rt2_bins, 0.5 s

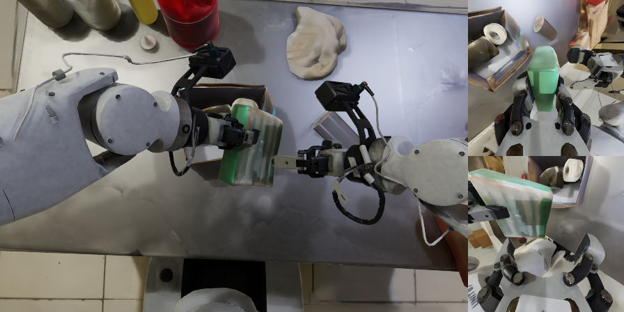R 353 -121 263, 12 63 -77, 16 -78 -61, 120. L 389 -27 285, 5 -67 -74, -26 -72 64, 31. Camera 299 2 861, 9 -2 -100, 2 -100 2

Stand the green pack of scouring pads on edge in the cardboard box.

0 148 91 89 77 144 173 0 129 133 118 162 115 75 255
